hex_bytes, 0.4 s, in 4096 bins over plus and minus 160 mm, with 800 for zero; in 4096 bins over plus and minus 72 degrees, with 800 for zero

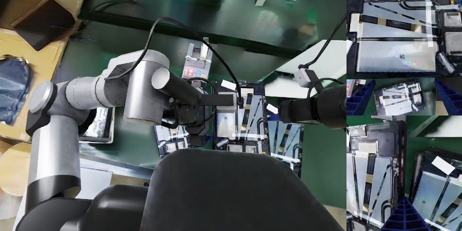R 279 559 129, -37 92 16, 93 37 3, 0. L 107 559 127, 58 81 -2, -3 0 -100, 103. Camera 895, 0 97 24, 100 0 0

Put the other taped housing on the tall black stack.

7978E178580080D81EFFF8D283A89E7E581981A000
